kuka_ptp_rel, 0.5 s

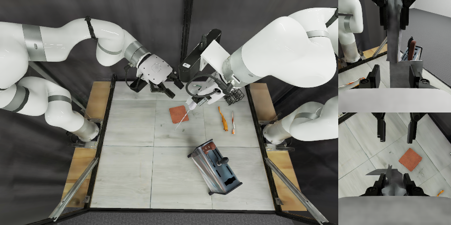R joints -35 -13 38 82 -4 71 37, -3 -35 441, 19 32 -93, 83 -56 -2, 27. L joints 21 -18 7 46 -83 60 -71, 51 40 391, -59 -75 -31, -79 61 3, 48. Camera -276 66 880, 43 0 -90, 1 -100 0

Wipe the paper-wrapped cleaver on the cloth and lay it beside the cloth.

R: PTP_REL {A1 -0.68, A2 0.56, A3 1.14, A4 -0.17, A5 -1.40, A6 -0.28, A7 3.97}
R: GRIP(0.0)
L: PTP_REL {A1 -0.50, A2 0.79, A3 -0.70, A4 0.28, A5 -0.96, A6 -0.88, A7 0.41}
L: GRIP(48.9)
